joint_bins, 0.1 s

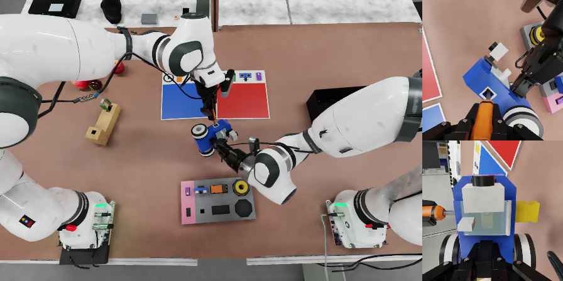R joints 44 19 28 -142 -144 126 -105, 245 21 126, 65 64 -41, -36 -21 -91, 19. L joints -33 22 -18 -106 -14 118 63, 334 25 190, -34 -12 -93, -91 28 30, 21. Camera -56 18 936, 36 1 -93, 0 -100 -2

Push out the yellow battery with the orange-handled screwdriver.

128 128 128 128 128 128 128 0 128 128 128 129 128 127 128 1
